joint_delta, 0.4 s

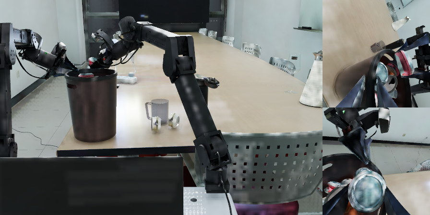R joints 33 127 136 -45 -36 -36, 437 100 275, 20 85 -48, 98 -14 16, 53. L joints 3 105 97 -48 56 0, 438 190 244, 37 -80 -46, -41 -59 70, 19. Camera -854 -151 488, 96 0 -29, 0 -100 -1

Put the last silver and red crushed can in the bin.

R506510486489511476516 L500500500500500500496
